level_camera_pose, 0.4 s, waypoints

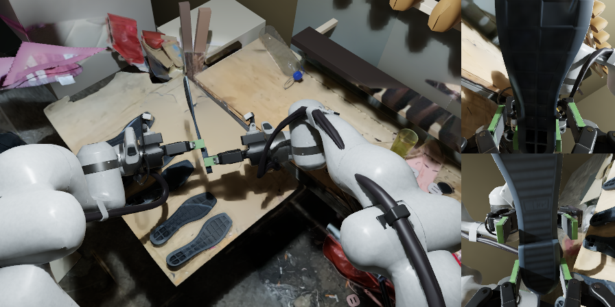R -63 987 537, -98 4 -20, -7 85 52, 47. L -78 960 578, 97 1 24, 13 -86 -49, 74. Camera 1206, 0 87 49, 100 0 0
R484747384402504480493585552047 L480740394597501524513414451074

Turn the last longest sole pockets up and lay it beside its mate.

R484747384402504480493585552008 L480740394597500525513414451031
